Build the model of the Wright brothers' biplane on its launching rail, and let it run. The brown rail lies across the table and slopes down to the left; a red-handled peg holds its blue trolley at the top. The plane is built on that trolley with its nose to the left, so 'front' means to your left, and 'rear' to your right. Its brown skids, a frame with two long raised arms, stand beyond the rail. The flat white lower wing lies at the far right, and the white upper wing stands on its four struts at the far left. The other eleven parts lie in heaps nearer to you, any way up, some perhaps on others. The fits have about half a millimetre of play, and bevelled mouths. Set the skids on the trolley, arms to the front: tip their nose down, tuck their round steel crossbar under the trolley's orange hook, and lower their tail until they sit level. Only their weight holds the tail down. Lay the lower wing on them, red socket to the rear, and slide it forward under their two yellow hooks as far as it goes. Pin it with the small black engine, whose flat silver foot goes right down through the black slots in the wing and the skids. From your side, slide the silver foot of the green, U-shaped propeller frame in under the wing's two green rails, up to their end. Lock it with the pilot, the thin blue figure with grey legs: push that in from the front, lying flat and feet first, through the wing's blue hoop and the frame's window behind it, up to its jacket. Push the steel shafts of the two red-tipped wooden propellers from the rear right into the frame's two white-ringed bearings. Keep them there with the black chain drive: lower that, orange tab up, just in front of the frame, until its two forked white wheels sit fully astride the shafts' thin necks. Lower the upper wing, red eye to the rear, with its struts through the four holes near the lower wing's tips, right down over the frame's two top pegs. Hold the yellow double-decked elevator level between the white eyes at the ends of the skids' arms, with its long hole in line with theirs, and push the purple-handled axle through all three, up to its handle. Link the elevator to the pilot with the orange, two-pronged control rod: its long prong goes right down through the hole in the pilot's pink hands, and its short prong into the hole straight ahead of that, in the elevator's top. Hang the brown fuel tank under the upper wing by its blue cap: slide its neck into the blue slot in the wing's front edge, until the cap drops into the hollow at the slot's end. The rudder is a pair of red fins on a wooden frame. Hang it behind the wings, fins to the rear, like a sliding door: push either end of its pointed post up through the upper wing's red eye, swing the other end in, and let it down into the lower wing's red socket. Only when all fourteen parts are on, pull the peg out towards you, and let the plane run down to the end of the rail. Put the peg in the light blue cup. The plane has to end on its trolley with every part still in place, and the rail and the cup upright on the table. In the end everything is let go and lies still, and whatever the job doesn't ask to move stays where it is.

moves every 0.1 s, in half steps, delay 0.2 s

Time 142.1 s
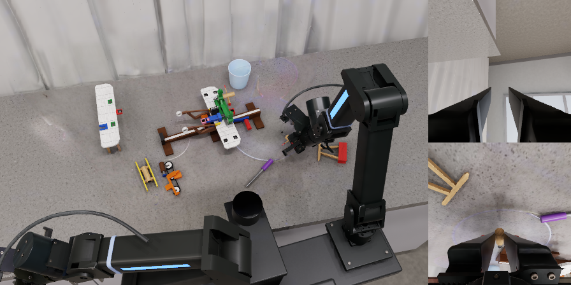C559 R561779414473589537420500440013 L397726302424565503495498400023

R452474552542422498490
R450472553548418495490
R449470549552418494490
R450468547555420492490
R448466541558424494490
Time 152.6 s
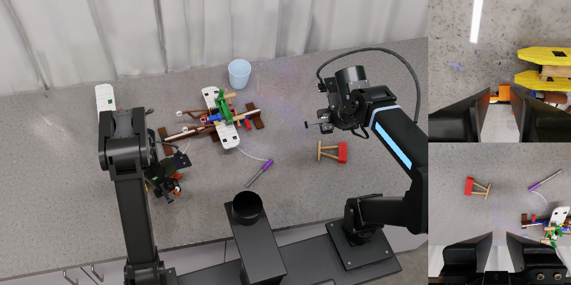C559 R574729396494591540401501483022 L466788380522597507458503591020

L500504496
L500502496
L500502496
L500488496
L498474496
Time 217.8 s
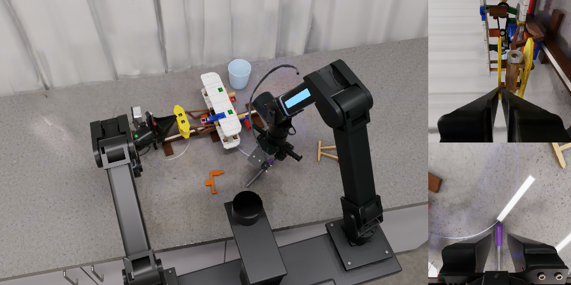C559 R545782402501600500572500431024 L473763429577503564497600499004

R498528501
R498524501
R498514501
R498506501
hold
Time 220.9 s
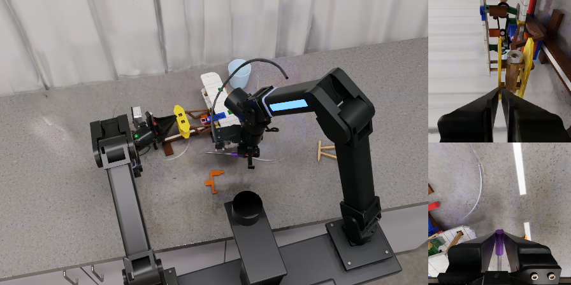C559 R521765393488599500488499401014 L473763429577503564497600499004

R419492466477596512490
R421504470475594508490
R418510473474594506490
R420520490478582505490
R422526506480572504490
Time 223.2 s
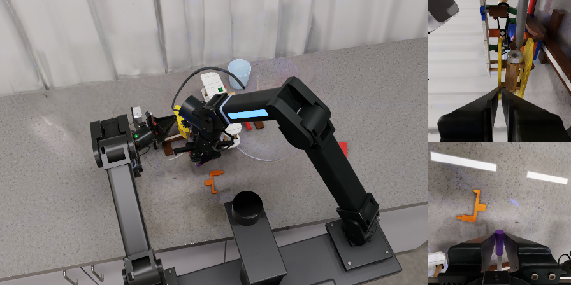C559 R489768390476597493408475471014 L473763429577503564497600499004

R495498509
R496498510500498500500
R497500514
R499500513
R501500508
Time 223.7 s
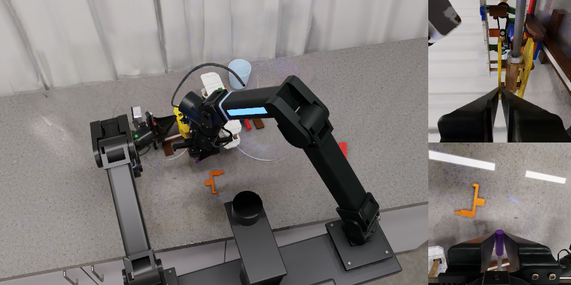C559 R488768392475597492408474470014 L473763429577503564497600499004

R501502508
R499502513
R499502513
R498500516
R497500519
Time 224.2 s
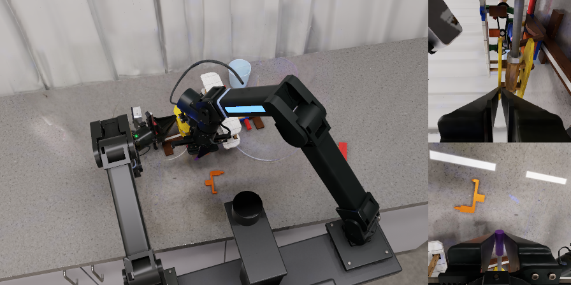C559 R487768394476597491408474470014 L473763429577503564497600499004

R497500519
R499500513
R501500508
R500500506
R500500506
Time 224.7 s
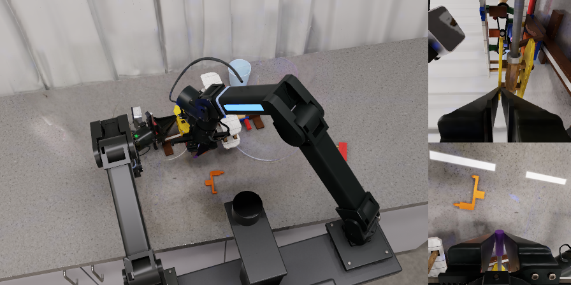C559 R486768396476597491408474470014 L473763429577503563497600499004

R500500506
R500500506
R500500506
R500500504
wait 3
R499500507502502499508 L500500500500500500514
R496500512 L500500500500500500506
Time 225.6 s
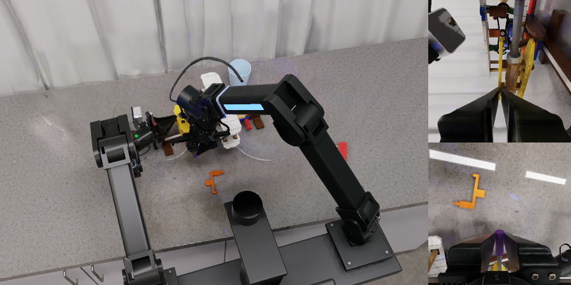C559 R486768396476597491408474469014 L473763429577503563497600499004

R496498512 L496500506
R496500510 L491502510500494500500
R497500508500500500500 L493502509500494500500
R497502503 L494502507
R498502505 L495502504
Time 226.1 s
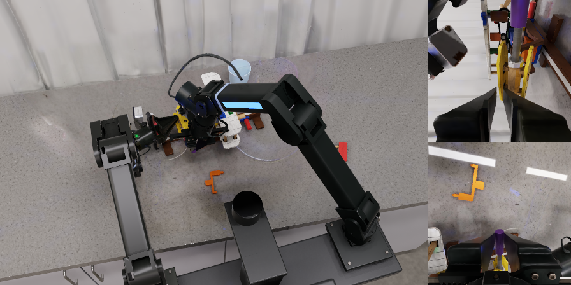C559 R485768400475597494408474470014 L474763428579503562497600499009

R496502506
R497500503
R496500502497500499500
R496502502
R497500503
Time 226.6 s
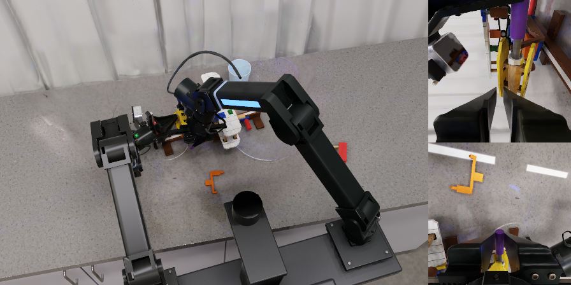C559 R484768404475597496408474471014 L473763429578503563497600499009

R497500503
R497500503
R497500499
R496500502
R497500508498500501500
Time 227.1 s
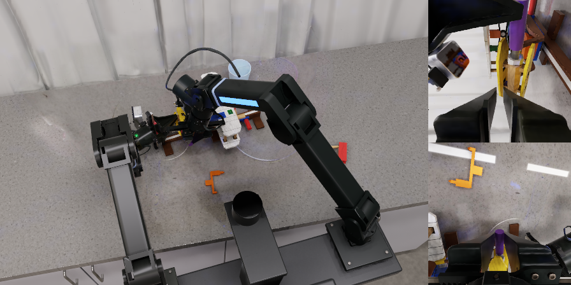C559 R483768406475597496408475471014 L473763429578503563497600499009

R496500506
R496500506
R496500510
R496498510
R497496508499500503500
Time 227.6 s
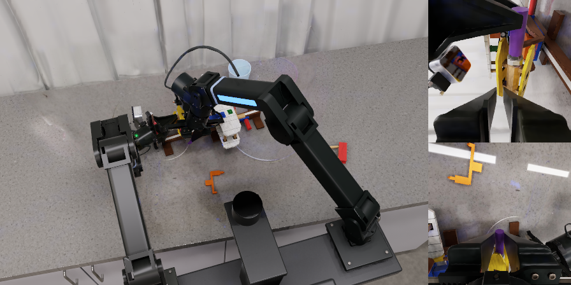C559 R482768409475597496408475471014 L473763429578503563497600499009

R495496513
R494496518503502503500
R494496518506502504500
R494496518506502504500
R496496512503502503500
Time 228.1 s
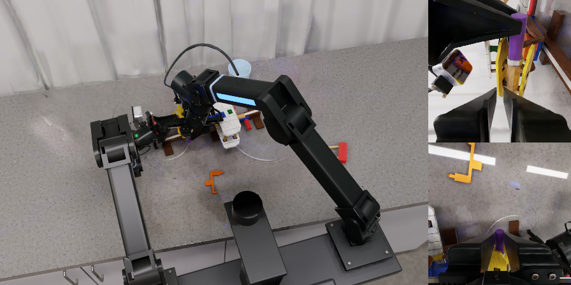C559 R482768409475597494408475471014 L473763429578503563497600499009

R498498505
R498500501501500502500
R498500501
hold
hold
hold
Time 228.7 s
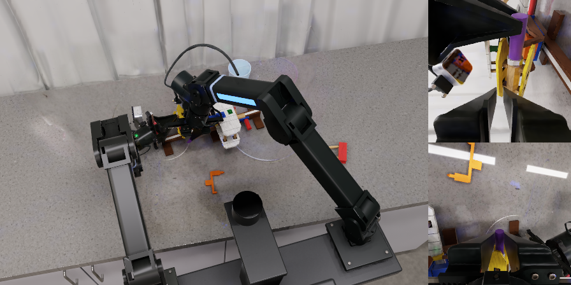C559 R482768409475597494408474471014 L473763429578503563497600499009

hold
R498498501500500500514 L500500500500500500505
R498498501500500500508 L500500500500500500505
R500500494
R501502487
R501502487
R502502488
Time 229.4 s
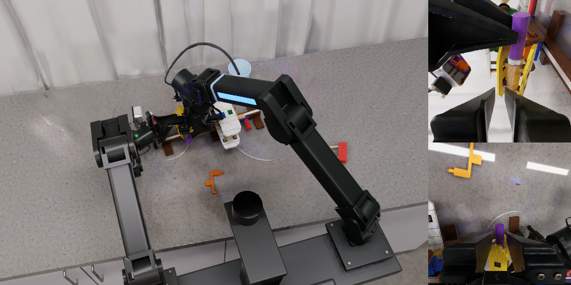C559 R481768411474597496408474471022 L473763429578503563497600499013

R501502493
R505486496 L487500488
R508470499 L474500478
R516446502500504500500 L454496463
R519432505500506500500 L443488456503500503500
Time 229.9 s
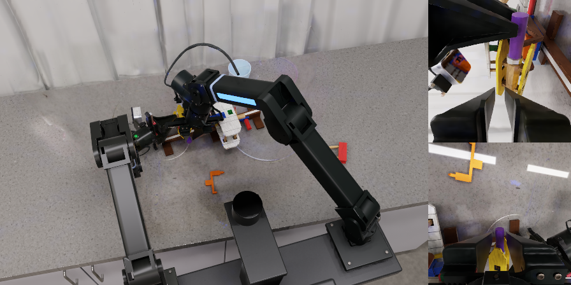C559 R482767409476597494408475471022 L472763428577503563498600498013

R525448492491534495500 L417458461507490506500
R530470479485562489500 L398434466509480511500
R529496471482580483500 L387418473509470516500
R526508474484584483500 L390416474508464519500
R524516475489586483500 L393416471507458521500
